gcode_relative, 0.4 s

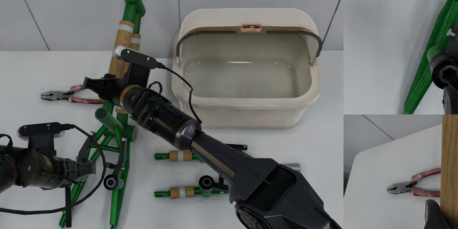R 503 179 171, 67 51 -54, 12 -79 -60, 32. L 300 258 128, 33 -5 -94, 7 -99 8, 10. Camera -13 -8 852, 54 6 -84, 3 -100 -5

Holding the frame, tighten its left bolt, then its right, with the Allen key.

T1 G91 G1 X0.1 Y0.5 Z-0.1 A0.0 B-0.1 C0.1 S0.0
T2 G91 G1 X1.5 Y0.2 Z0.3 A2.8 B0.1 C-7.7 S0.0
